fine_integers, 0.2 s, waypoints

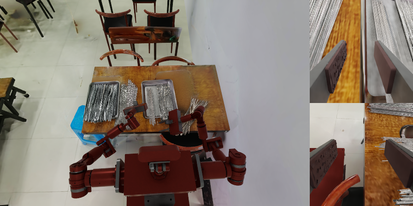R 349 -46 139, 5 73 -68, 100 -2 6, 57. L 563 104 104, 67 -19 -72, 3 -96 28, 32. Camera -113 23 1287, 50 -3 -87, -6 -100 0
34879,-4575,13893,-17535,-17566,-8204,5697,56312,10405,10384,26900,1848,10341,3218

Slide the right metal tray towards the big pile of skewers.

34902,-4563,13911,-17535,-17562,-8217,5626,55599,11177,11414,26920,1850,10265,3192
